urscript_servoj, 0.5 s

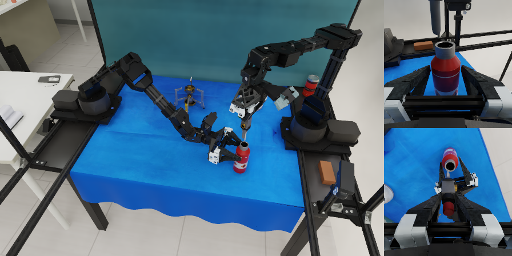R joints 39 -3 0 -2 94 -108, -205 -197 259, 2 -1 -100, -83 55 -2, 24. L joints -18 53 -10 0 -44 0, -212 -197 94, -30 -95 1, -95 30 -1, 55. Camera -819 -128 792, 70 13 -70, 17 -99 -1
servoj([0.6770, -0.0558, -0.0005, -0.0420, 1.6408, -1.8763]) # right
rq_move(146) # right
servoj([-0.3226, 0.9254, -0.1674, -0.0031, -0.7712, 0.0048]) # left
rq_move(4) # left

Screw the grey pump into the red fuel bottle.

servoj([0.6821, -0.0627, 0.0066, -0.0429, 1.6359, -2.9182]) # right
rq_move(255) # right
servoj([-0.3217, 0.9215, -0.1657, 0.0027, -0.7724, 0.0055]) # left
rq_move(0) # left
